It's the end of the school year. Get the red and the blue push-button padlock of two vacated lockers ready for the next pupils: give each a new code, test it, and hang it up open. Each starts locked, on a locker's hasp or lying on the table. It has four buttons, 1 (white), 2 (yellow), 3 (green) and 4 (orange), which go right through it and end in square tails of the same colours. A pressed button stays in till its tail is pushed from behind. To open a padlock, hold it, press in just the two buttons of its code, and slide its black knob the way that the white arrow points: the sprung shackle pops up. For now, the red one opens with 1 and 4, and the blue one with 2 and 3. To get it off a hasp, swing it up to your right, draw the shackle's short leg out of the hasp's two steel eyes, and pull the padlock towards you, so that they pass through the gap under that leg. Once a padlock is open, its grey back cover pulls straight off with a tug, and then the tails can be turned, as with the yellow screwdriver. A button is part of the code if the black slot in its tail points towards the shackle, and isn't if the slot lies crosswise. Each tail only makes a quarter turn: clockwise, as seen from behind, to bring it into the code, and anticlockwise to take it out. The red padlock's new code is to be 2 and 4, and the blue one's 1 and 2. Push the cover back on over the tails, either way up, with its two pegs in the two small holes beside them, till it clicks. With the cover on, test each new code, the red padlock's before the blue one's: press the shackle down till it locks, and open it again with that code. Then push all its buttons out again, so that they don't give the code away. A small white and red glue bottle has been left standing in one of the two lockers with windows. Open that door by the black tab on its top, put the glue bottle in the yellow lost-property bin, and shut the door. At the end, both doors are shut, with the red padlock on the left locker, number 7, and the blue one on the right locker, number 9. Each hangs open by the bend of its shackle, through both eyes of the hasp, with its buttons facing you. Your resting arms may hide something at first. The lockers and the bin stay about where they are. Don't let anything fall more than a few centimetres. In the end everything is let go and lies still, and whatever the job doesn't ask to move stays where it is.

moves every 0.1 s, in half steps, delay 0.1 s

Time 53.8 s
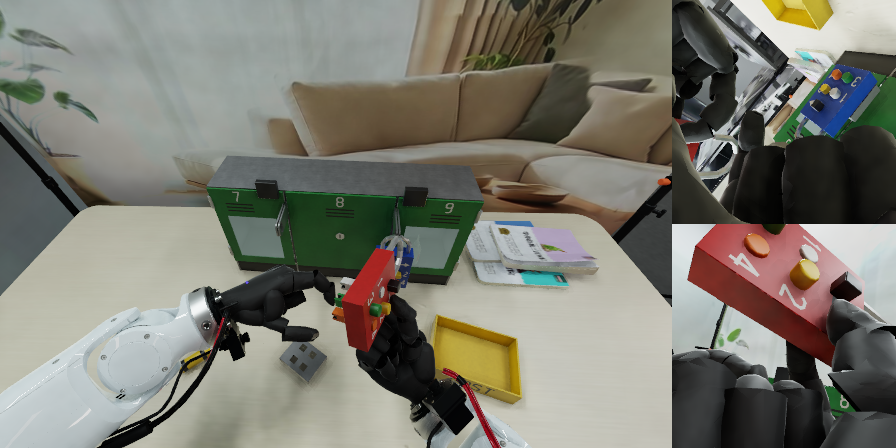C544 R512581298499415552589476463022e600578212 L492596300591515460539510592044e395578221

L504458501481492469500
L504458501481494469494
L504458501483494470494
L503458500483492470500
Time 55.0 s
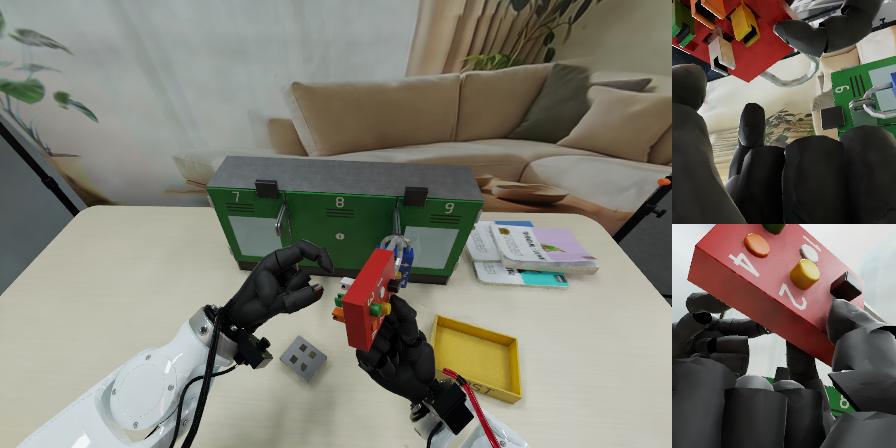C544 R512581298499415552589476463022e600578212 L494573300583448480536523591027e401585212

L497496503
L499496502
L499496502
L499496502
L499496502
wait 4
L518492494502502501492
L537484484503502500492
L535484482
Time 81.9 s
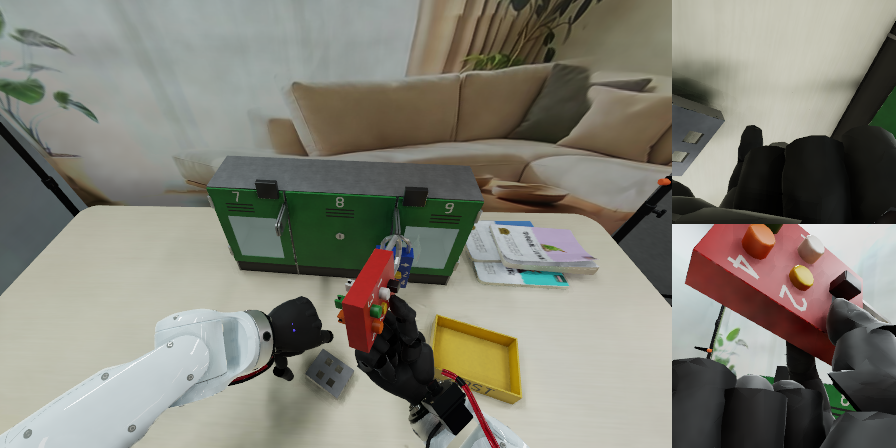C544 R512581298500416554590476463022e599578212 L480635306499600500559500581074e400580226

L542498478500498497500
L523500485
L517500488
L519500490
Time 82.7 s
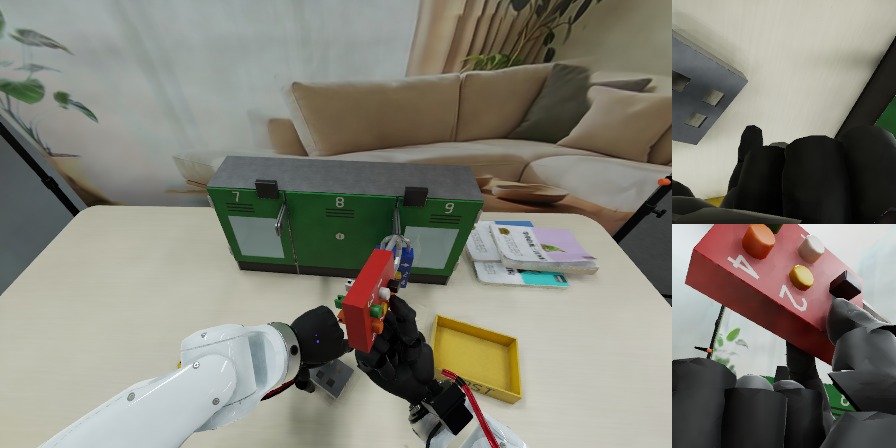C544 R512581298500416554590476463022e599578212 L489634301500600500557500582074e405584225

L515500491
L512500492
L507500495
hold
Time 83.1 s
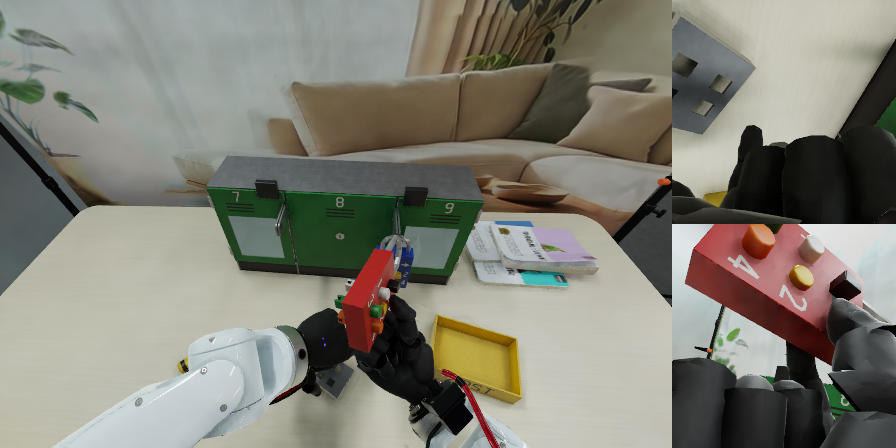C544 R512581298500416554590476463022e599578212 L491634300500600500557500582074e406585225

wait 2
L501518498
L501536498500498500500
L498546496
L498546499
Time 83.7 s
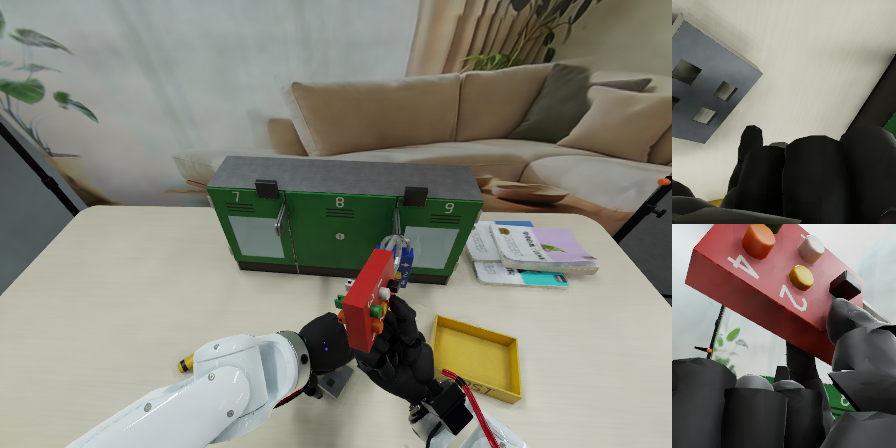C544 R512581298500416554590476463022e599578212 L492639300500600500556500583074e407585225

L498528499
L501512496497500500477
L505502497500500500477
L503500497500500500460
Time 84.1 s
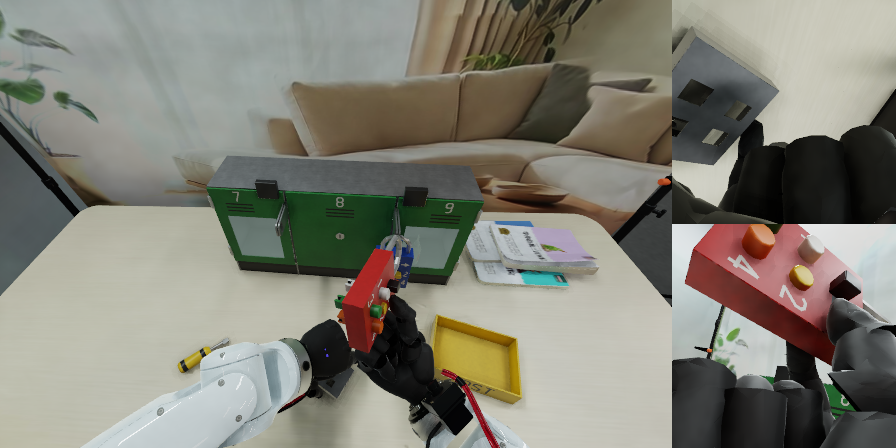C544 R512581298500416554590476463022e599578212 L492643299500600500556500583059e408586224

L498502499500500500460
L498502499500500500460
L497502500500500500460
L497502500
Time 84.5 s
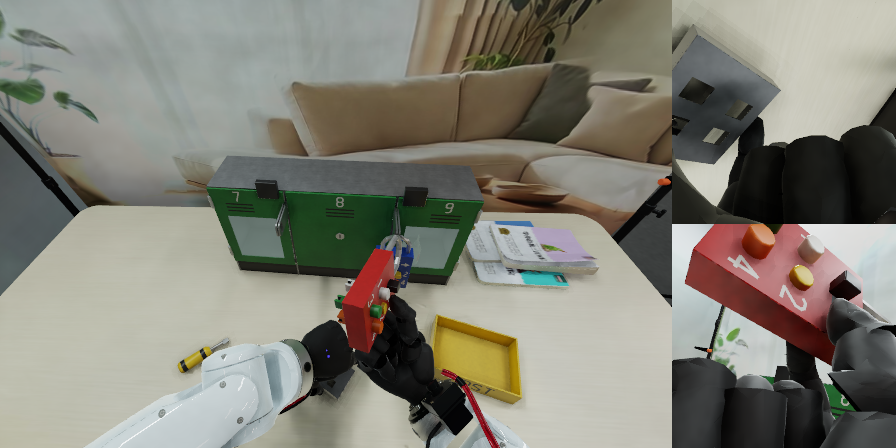C544 R512581298500416554590476463022e599578212 L493643299500600500556500583054e408586224

L497472500
L497442500
L501452506
L499480507
L496498502
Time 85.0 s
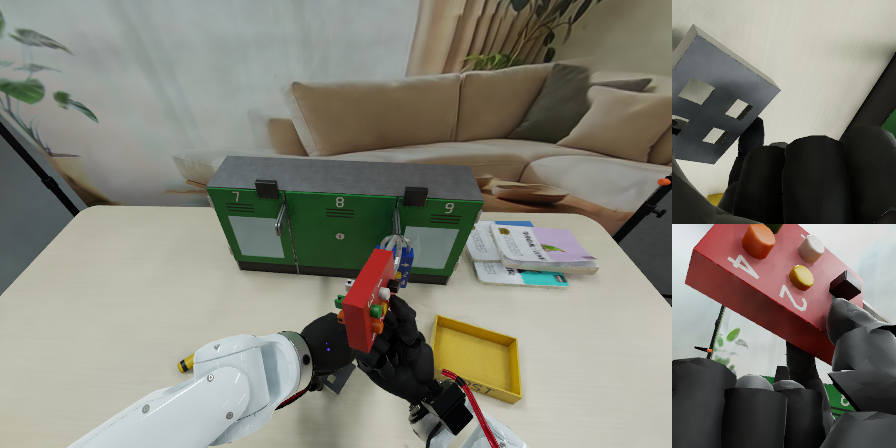C544 R512581298500416554590476463022e599578212 L493636299500600499556500583054e407585225

L496498502
L497498503
L497498503
L497498503
L497498503
L497498503
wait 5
L501486498490498487490
L501472496480496473490
L497466500480494471490
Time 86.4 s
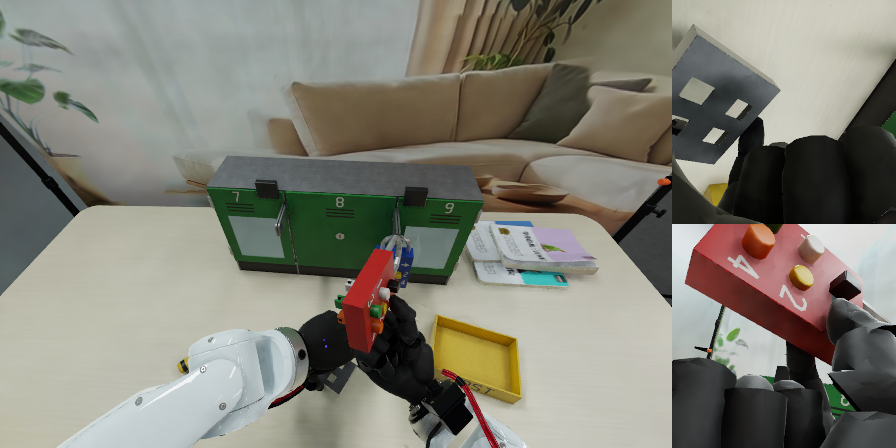C544 R512581298500416554590476463022e599578212 L493634298507600494556501583054e406585224

L498466499480494471490
L500466497481494469490
L498466499480492471490
L498468499480494471490
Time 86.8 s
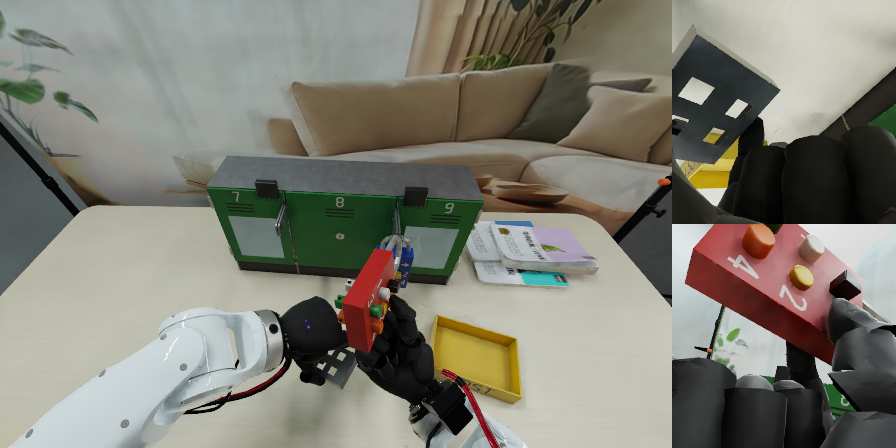C544 R512581298500416554590476463022e599578212 L494626298530593480553501585054e403584223

L497466500480494471490
L496466499477494471490
L496466499479494469490
L494466501480492471490
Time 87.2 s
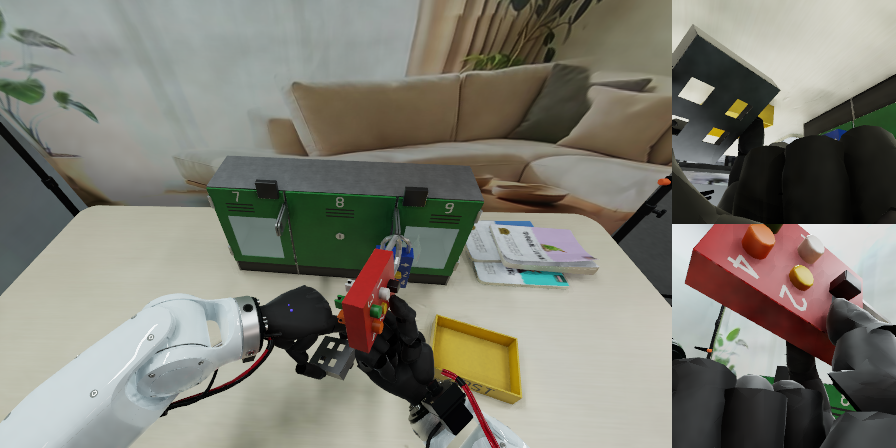C544 R512581298500416554590476463022e599578212 L494618297551580467550503586054e402584221

L496466499479492472490
L497464500479494469490
L494466501479494469490
L493464502479494472490
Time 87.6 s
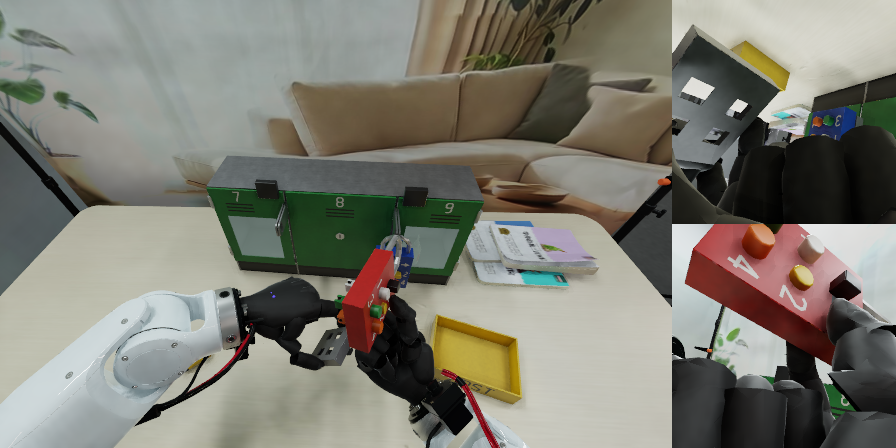C544 R512581298500416554590476463022e599578212 L494609296569560459548506588054e402584219

L496462502479494472490
L496464502477494471490
L494464501479494469490
L494464501480494471490
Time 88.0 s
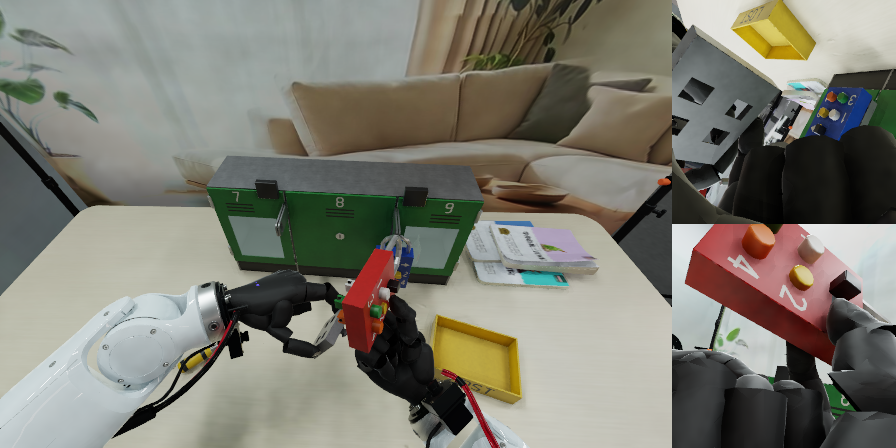C544 R512581298500416554590476463022e599578212 L493600297581536454546509588054e401584218

L495462503479494469490
L495462503477496471490
L493462502477496471490
L492462504479494469490
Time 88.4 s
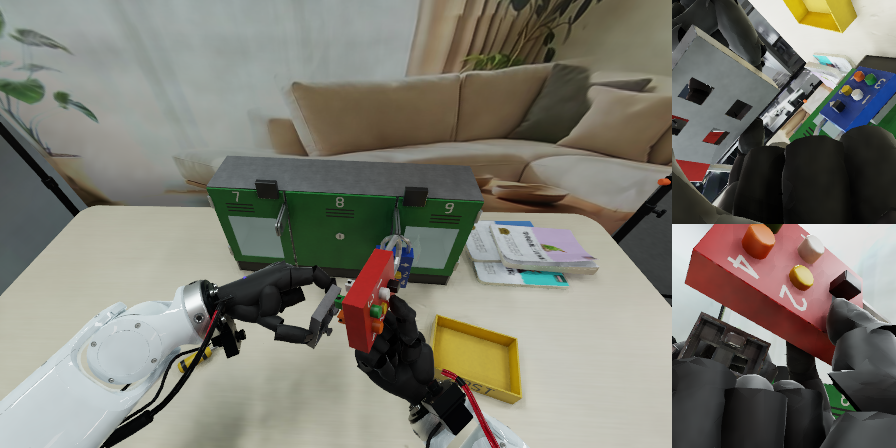C544 R512581298500416554590476463022e599578212 L492591297588509453545513588054e402585217

L492464504477494471490
L499466502480494473490
L506468499483496476490
L512478495489498485490
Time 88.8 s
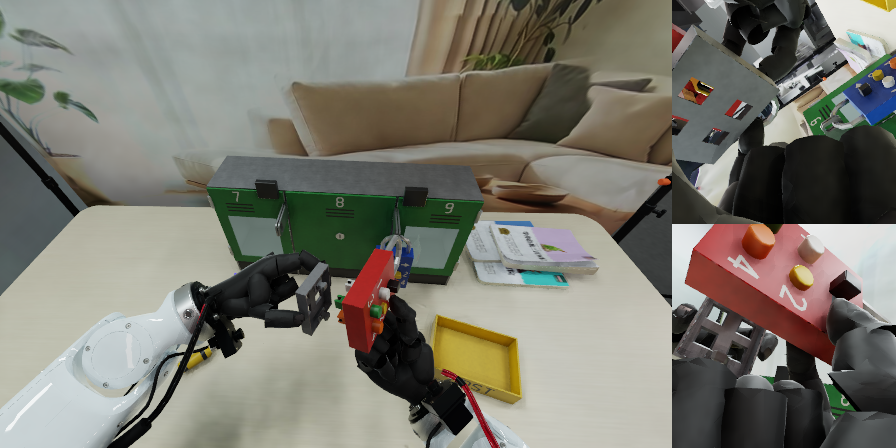C544 R512581298500416554590476463022e599578212 L491582298589484457545516588054e403586214

L514490493495498496490
L515494491497500497490
L515494491
L515496491498500496490
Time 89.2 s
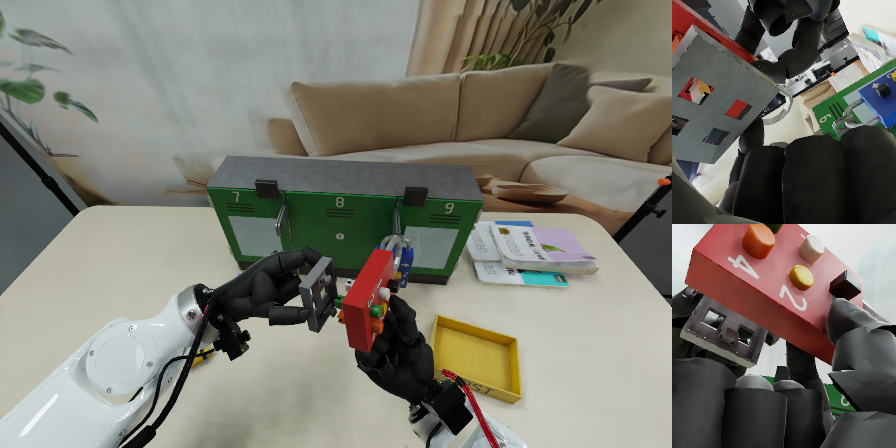C544 R512581298500416554590476463022e599578212 L493579297589479459545517588054e404586213

L514496493
L511500493
L505500497
L504502498
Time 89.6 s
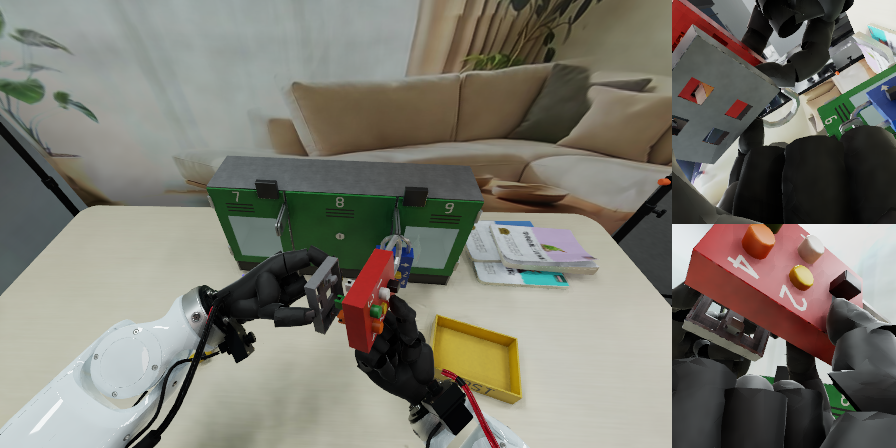C544 R512581298500416554590476463022e599578212 L495578296588477459545516588054e405587212

L504502498
L504502498
L504502498
L504504498
L503504500
L501502498
hold
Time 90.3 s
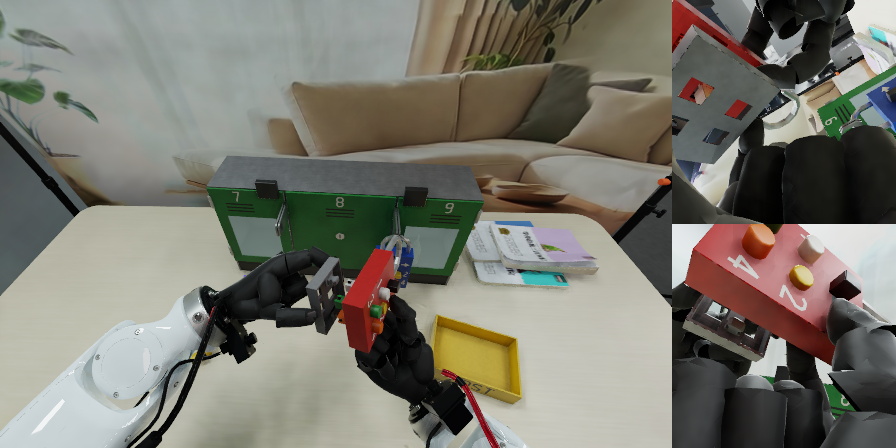C544 R512581298500416554590476463022e599578212 L495579296588477459545517588054e405587212

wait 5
L508500496498500499490
L516498493
L520496491
L519494490
L511496493
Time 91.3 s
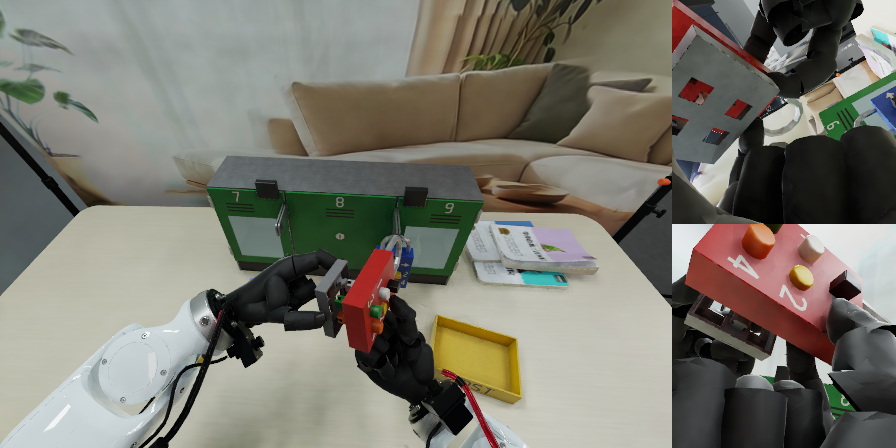C544 R512581298500416554590476463022e599578212 L498578295588476459545517588054e406588212

L509498495
L511498496
L512496495
L512496495
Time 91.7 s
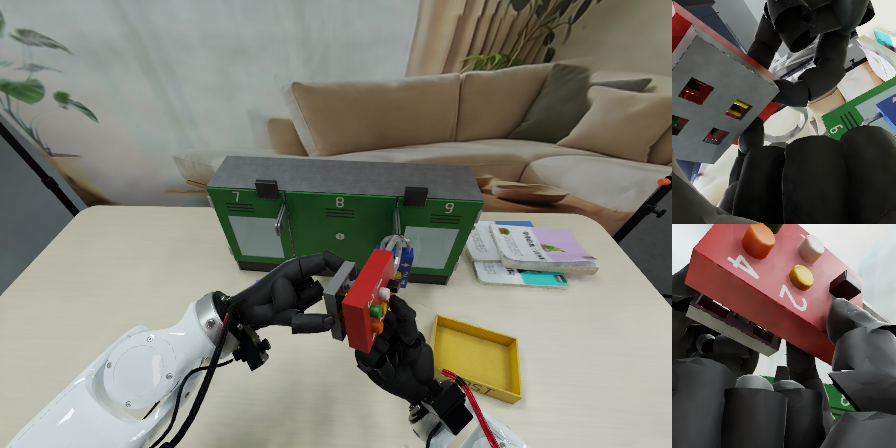C544 R512581298500416554590476463022e599578212 L500578294588476459545517588054e407588211

L512496495
L512496495
L511498493
L508500494
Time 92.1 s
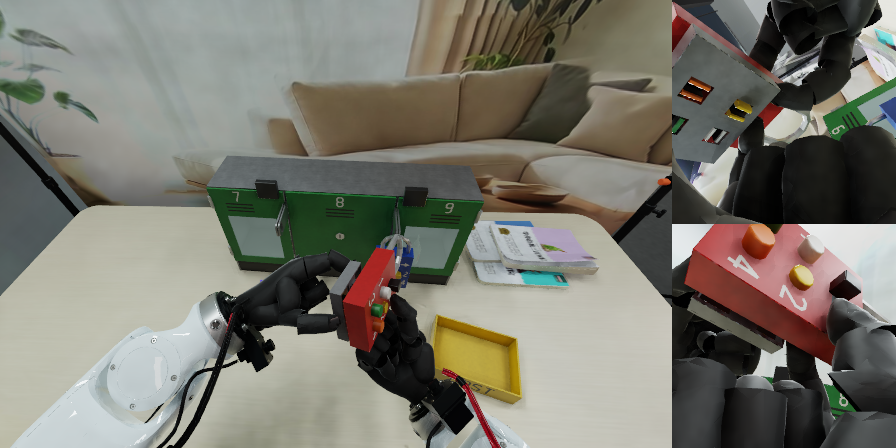C544 R512581298500416554590476463022e599578212 L502577293588476460545517588054e408589211

hold
hold
hold
L505500497500500500514
L508498496
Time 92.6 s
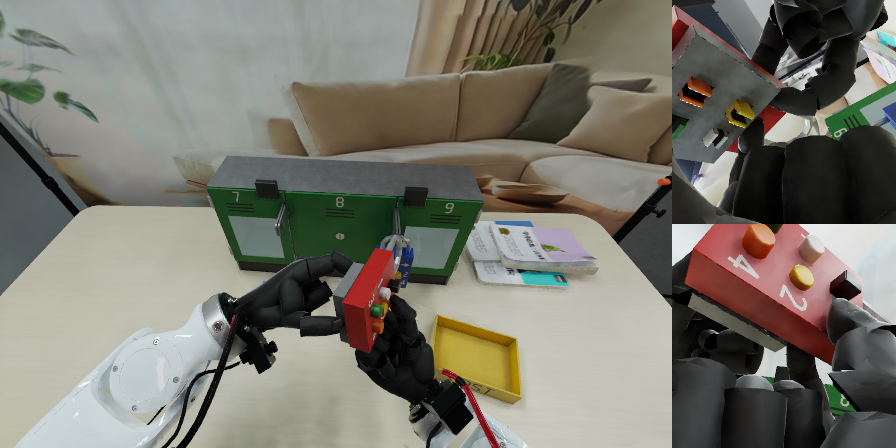C544 R512581298500416554590476463022e599578212 L503577293588476459545517588054e408589211

L507498495500500500523
L503496497500500500515
L503496497500500500507
R497502497 L503494497
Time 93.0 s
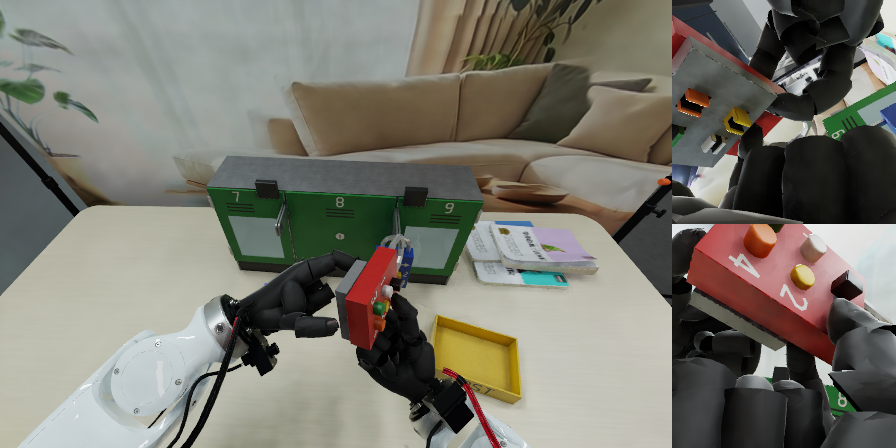C544 R513580298500416554589476462022e599578212 L503578292589477460544518588072e408589211

R497502497 L503494497
R497502497 L503494497
R497504497 L490498502
R497504497 L480500509
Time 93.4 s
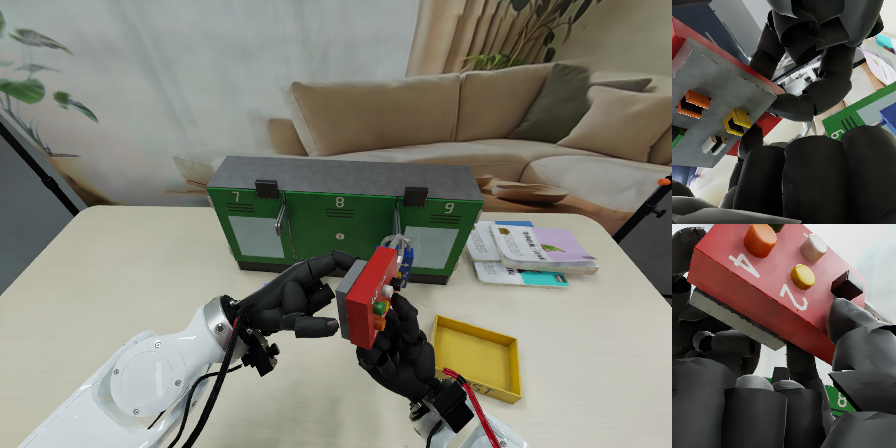C544 R513580298500416554590476462022e599578212 L503578292589477460544518588073e408589211

R497502497 L471504510499500494500
L470508509498500493500
L473512496493500486507
L473512486489500478507
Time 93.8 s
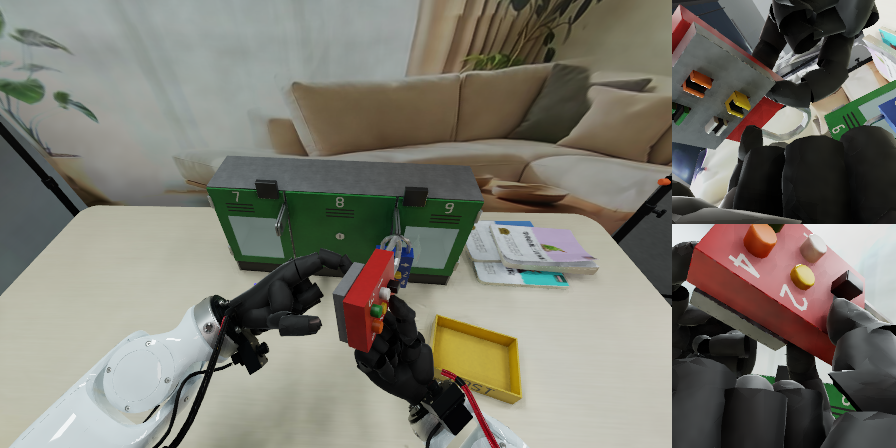C544 R512581298499416554590476463022e599578212 L499578293587471459546516587075e407588210

L476516475486502473510
L480516471484502469508
L486518470484502472510
L492520472486504476508
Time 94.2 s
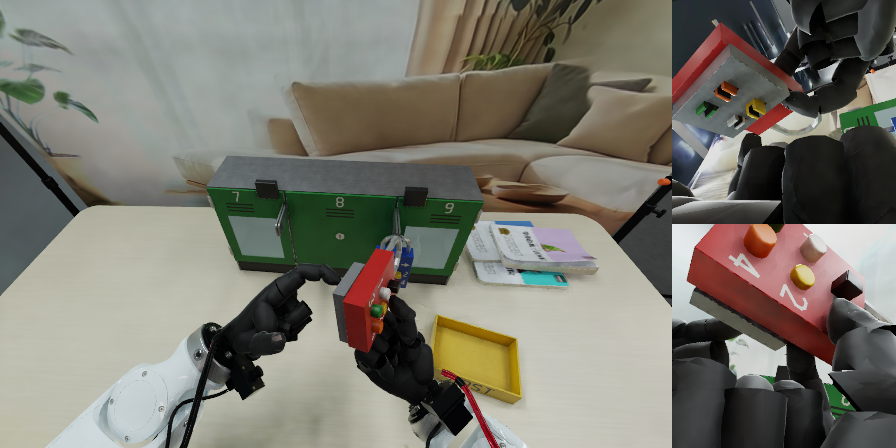C544 R512581298500416554590476463022e599578212 L494580288578450462551514585088e409589205

L500522482491502482500
L509528489495500491500
L512516492
L514504493
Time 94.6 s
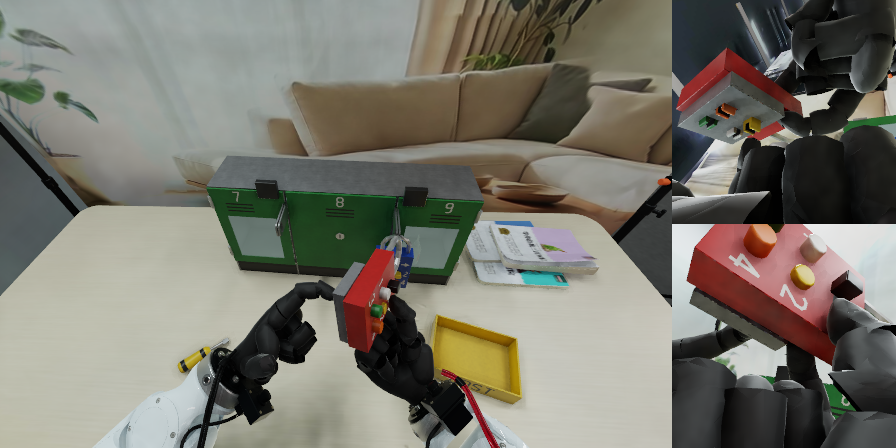C544 R512581298500416554590476463022e599578212 L495584284571440464553513584093e412591202

L514496493
L516494493
L497500500
L480504509
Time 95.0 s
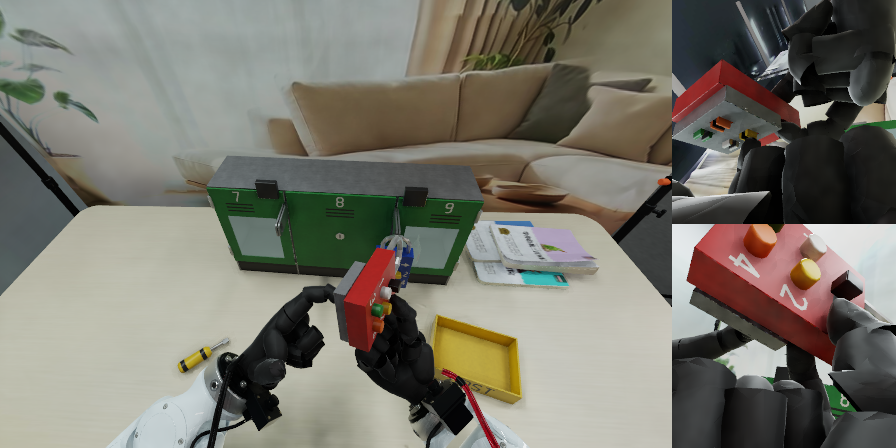C544 R512580298500416554590476463022e599578212 L497584283571439465553513584093e413591201

L478490498
L484472484
L498476483
L509490489e510502485
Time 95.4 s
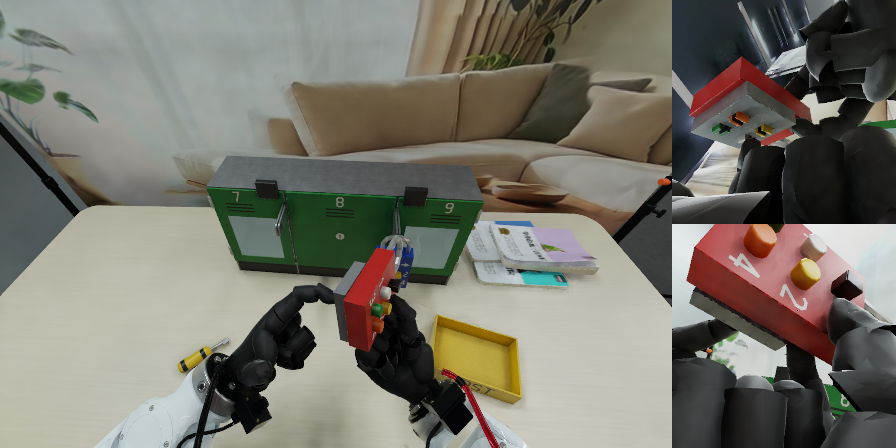C544 R512581298500416554590476463022e599578212 L494581281571440464554514583093e410590200

L514494493e515506489
L512494495
L497496503
L488498508
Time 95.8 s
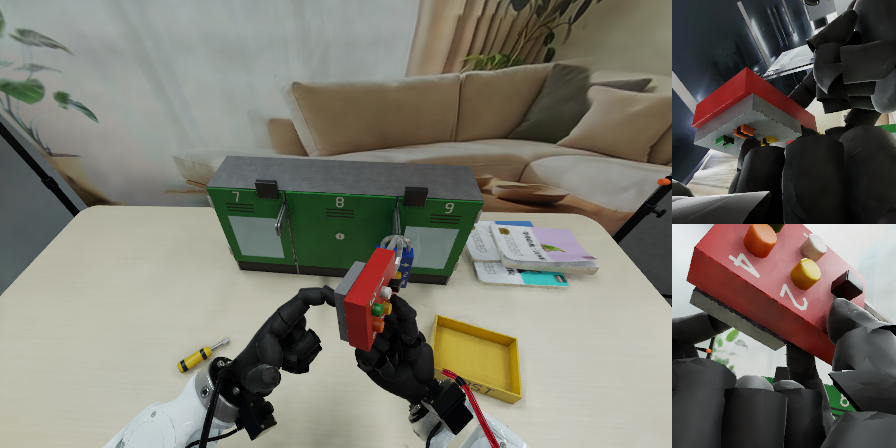C544 R512581298500416554590476463022e599578212 L496580280571439465553514584093e412590198

L481500510
L481500513
L484500510
L484500510
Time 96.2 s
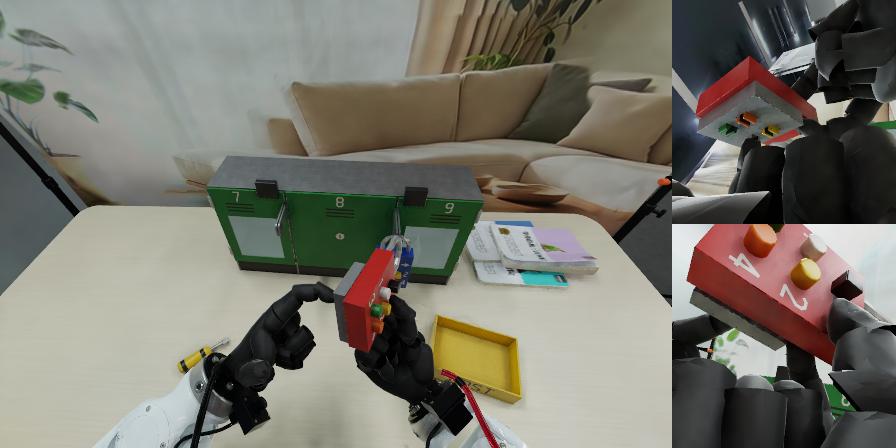C544 R512581298500416554590476463022e599578212 L494580281571439464554514583093e410590199

L484502510
L487502510
L492500506
L495500503
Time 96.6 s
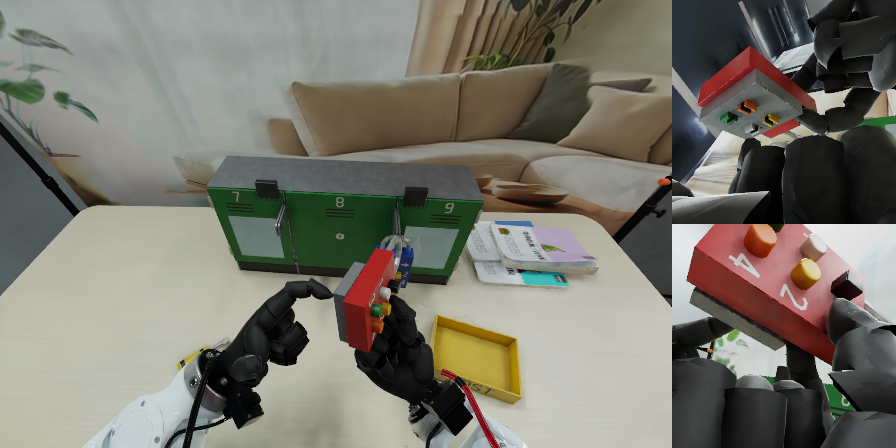C544 R512581298500416554590476463022e600578212 L492580283571439464554514583093e409589200

L495500503
L495500503
L497498503
L497498503
L497498503
L497498503
L497500503
L497500503
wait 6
R503500503500500490490 L498500512507502514500
R505500504501498480490 L495500525516502528500
R507498504503496477490 L492494532519500534500
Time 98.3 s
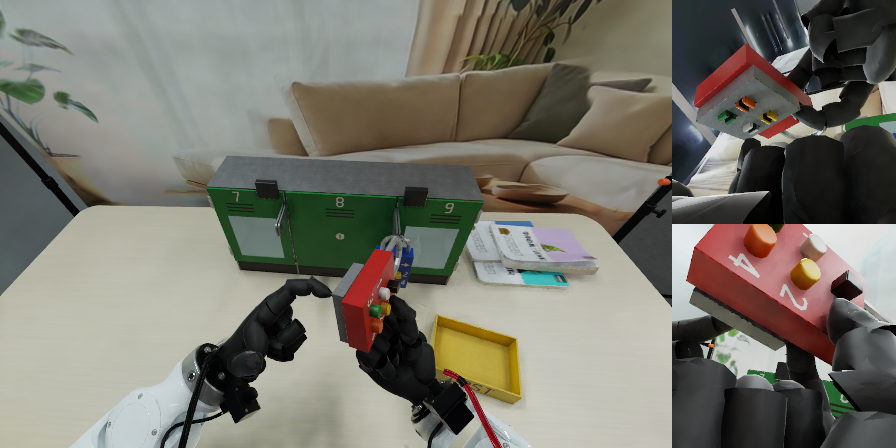C544 R512581298496416554588471463022e601577212 L491581284575446462553515583093e408589202

R505498504503496477490 L496492530517502532500
R503502505500496474490 L499492530519502531500
R502502504500496474490 L499494530520502532500
R502504504500496474490 L499494530519502531500
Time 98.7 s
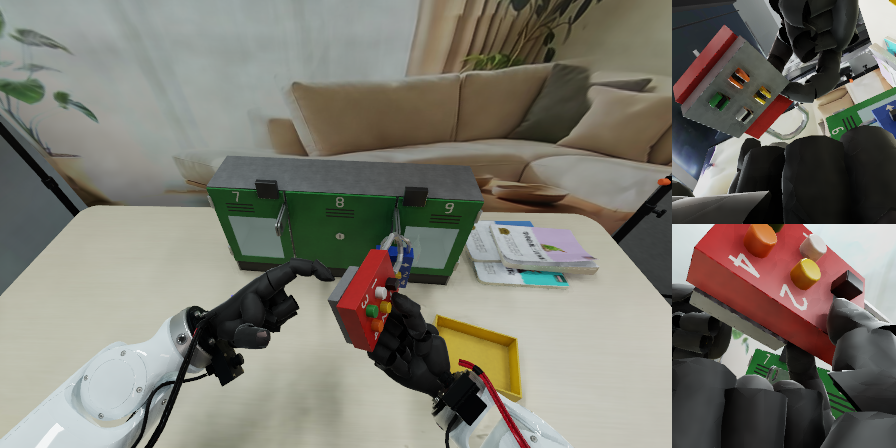C544 R514582299479418553583456465022e606571213 L490581291585472455550516585093e403586209

R501504506500496474490 L500492531519502531500
R499506504500496474490 L501494530517504532500
R499508504499496473490 L504494529519504534500
R499510504499496473490 L506494528520504532500
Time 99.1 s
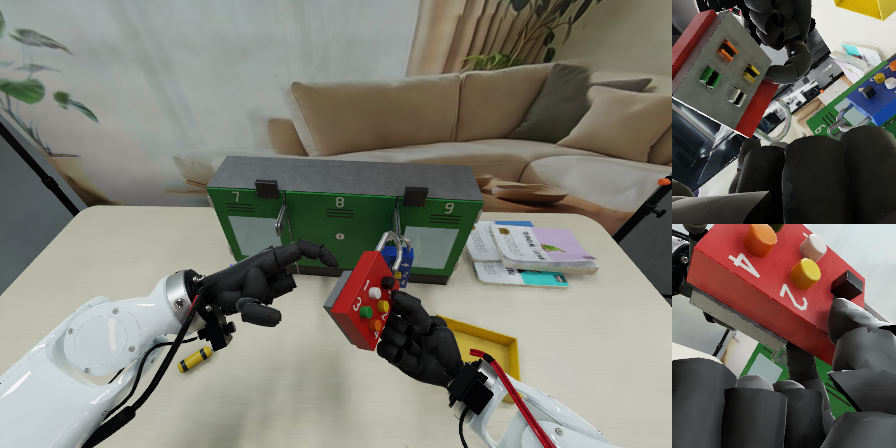C544 R514584301463424553573441467022e611565215 L490581297588499452548517586093e400583217

R499510504499496473490 L506494528519504531500
R496510505499496473490 L507496529517504532500
R496510505499496473490 L510496529517504532500
R496510505499496473490 L510498529519504531500
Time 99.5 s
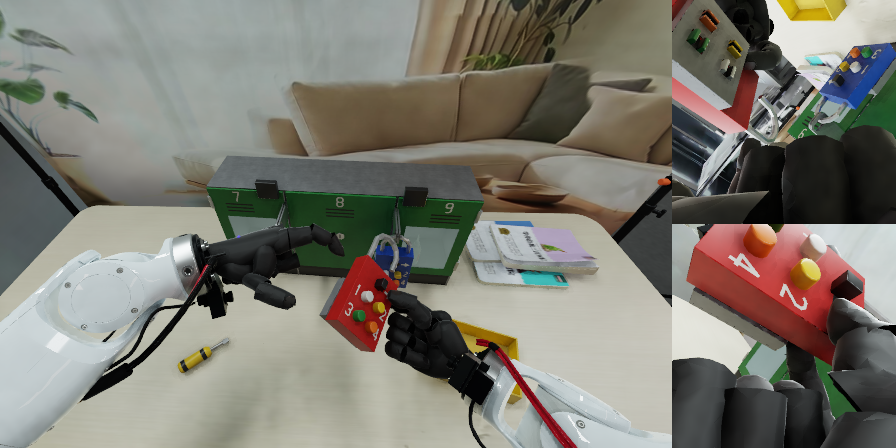C544 R514587302447434553561427469022e614560216 L491581304583527452545517587093e399580227

R496512505499494473490 L510498529519504531500
R496512505499494473490 L511498530517504532500
R498512506499496473490 L513500529517504532500
R498510506499496473490 L513502529519504531500
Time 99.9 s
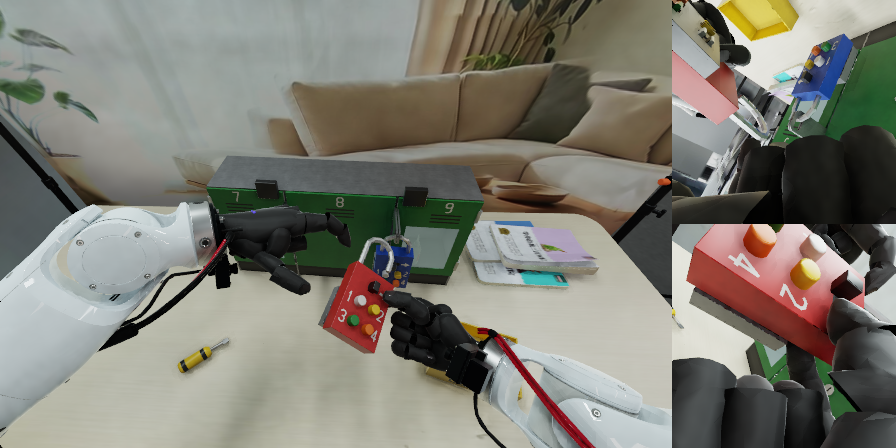C544 R514590303435445552548417472022e615556217 L492581309574549454544516589093e400576235

R496508507500494472490 L514502530519504531500
R496508507502494473490 L514504530517504532500
R496508507503494474490 L516504528517504532500
R496508505502494473490 L518506528517504532500
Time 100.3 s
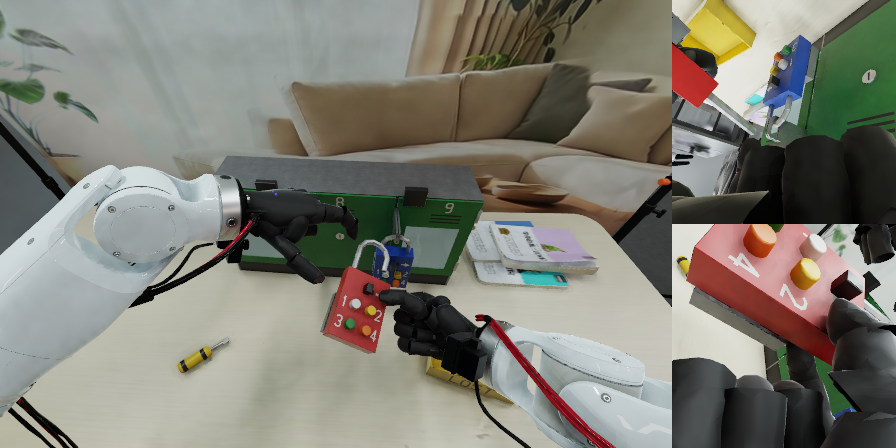C544 R513593305422462550528408474022e616554220 L493582317556574463542514590093e403572245

R495506506503494474490 L518508528516506531500
R495502506503494477490 L518510525514506530500
R496502505504496480490 L515510523512504526500
R495498503504496485490 L514508517509504520500
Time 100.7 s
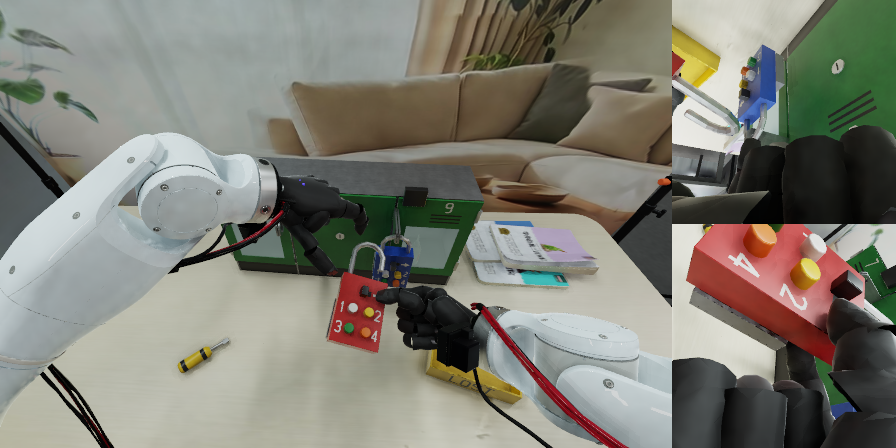C544 R514595306415475547513404473022e615554222 L496584323539587470541513590093e408568253

R494498501501498493490 L509506508504502511500
R497498500502498494490 L507506504504502508500
R497500500502496491490 L506508508505502512500
R496500502503498490490 L511508509505502512500
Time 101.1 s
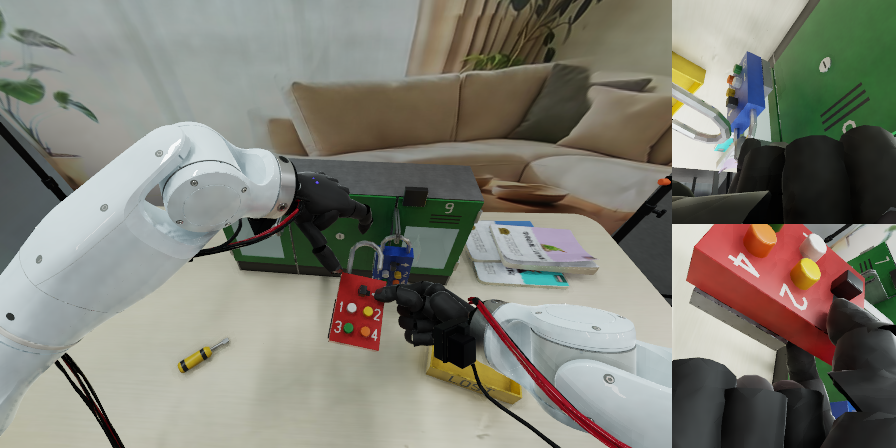C544 R513596307412482545505404472022e615554224 L497585326527593475541513590093e411565257

R496498502503498490490 L511508509505502512500
R496500499502496491490 L509508508505502512500
R496498502502498494490 L509506505504502508500
L506504499
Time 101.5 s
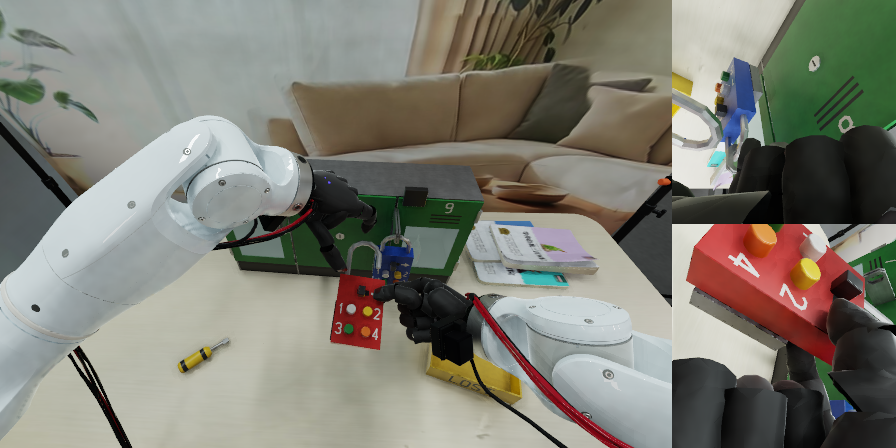C544 R513596308411487543499405470022e614554225 L498586328519596479541512591093e414564260

R497498497
hold
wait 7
L499500486
L499502470
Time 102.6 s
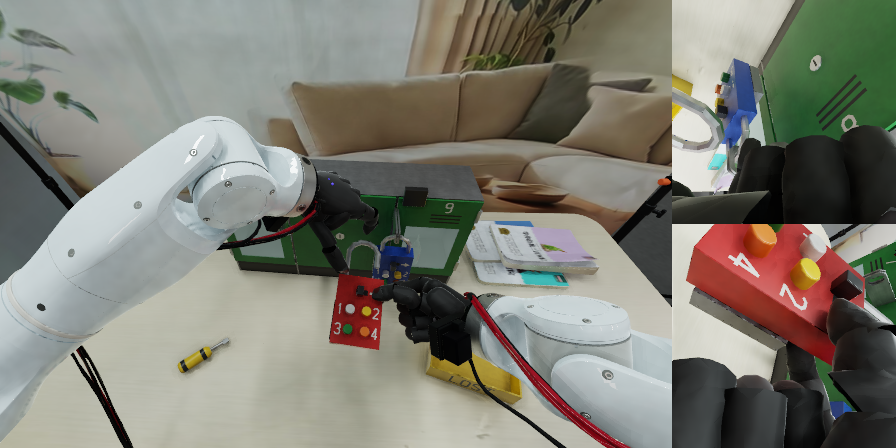C544 R513595308410488543498405470022e614554225 L499586327518596479541512590093e414564260

L497508469
L496510473
L493510474
L493510474
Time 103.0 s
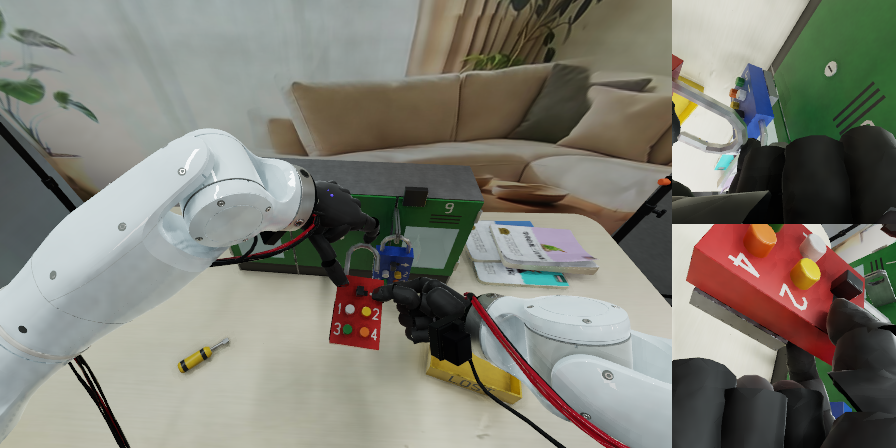C544 R513595308410488543499405470022e614554225 L499587322518596479541512590093e412566257

L495508481
L497506487
L498506490
L498506490
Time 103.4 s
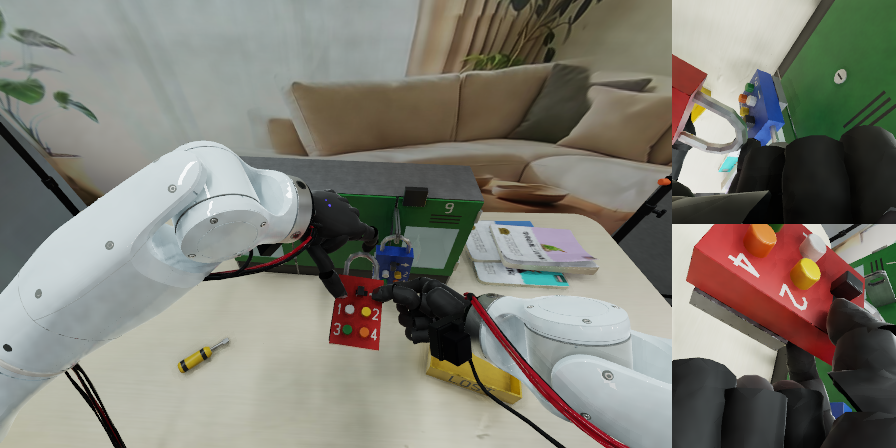C544 R513595308410488543499405470022e614554225 L498588318518596479541512590093e410567256

L497494500494500501500
L497480510492498501500
L489460494485498503500
L482448472477498502500
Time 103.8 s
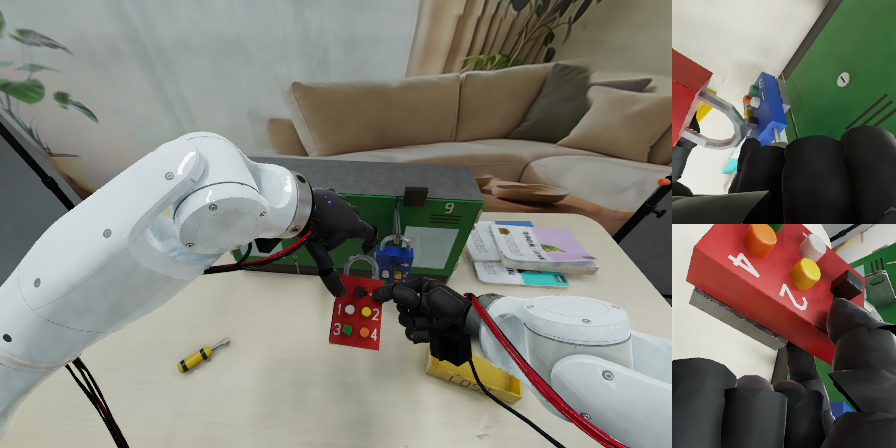C544 R513596308410488543498405470022e614554225 L497586317517595473541518590093e410565257

L477438452472496503500
L474434437469496503500
L485456464484498500500
L493482496e489484504
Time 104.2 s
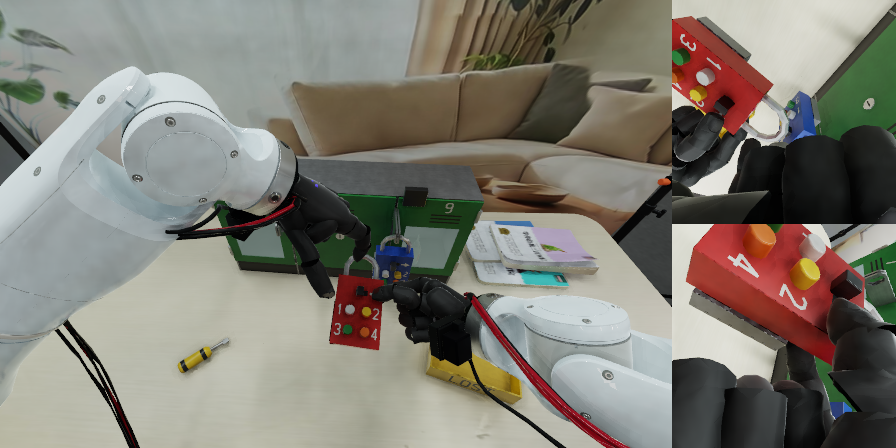C544 R513596308410488543498405470021e614554225 L493575307516588455539537585093e410561260

L496498502e490488502
hold
hold
hold
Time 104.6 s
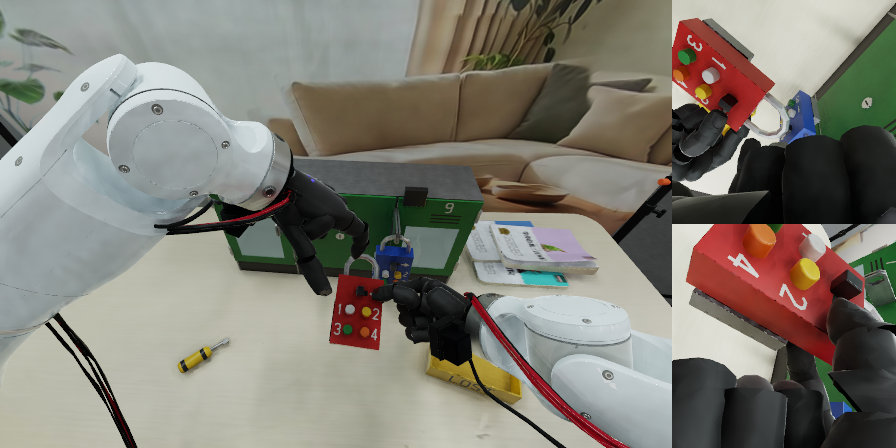C544 R513596308410488543498405470021e614554225 L493574307516588455538537585093e409560260

hold
L502516476
L507532451
L507532451
L507530451e474502481
L507536444e468502476
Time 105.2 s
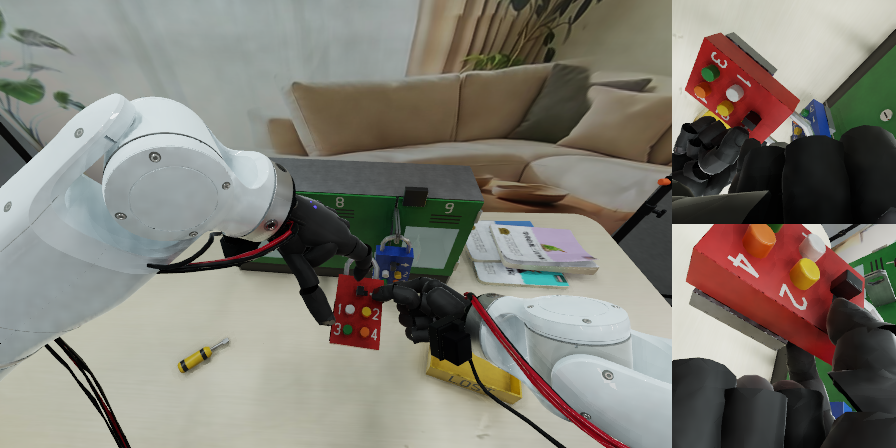C544 R513595308410488543498405470021e614554225 L494579299517588455538536585093e406562257

L505532453
L507530451
L507536444
L505532450501500498500
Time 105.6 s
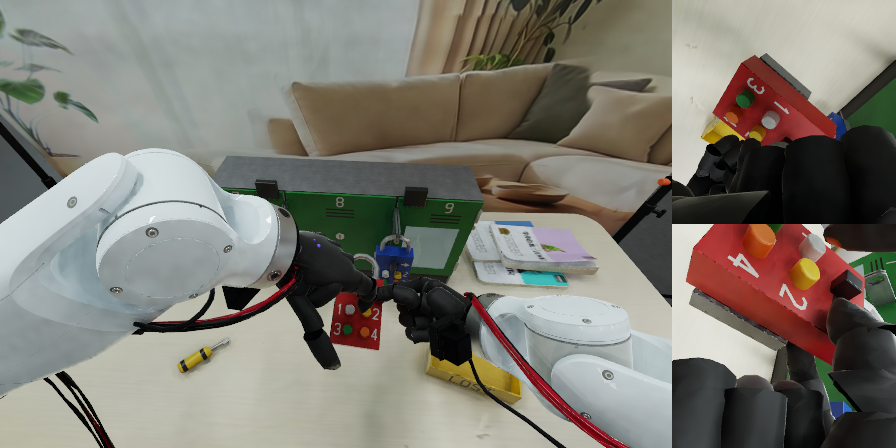C544 R513595308410488543498405470021e614554225 L495585289517588455538536585093e402563253

L503522477
L500516497
L499518504
L498520506
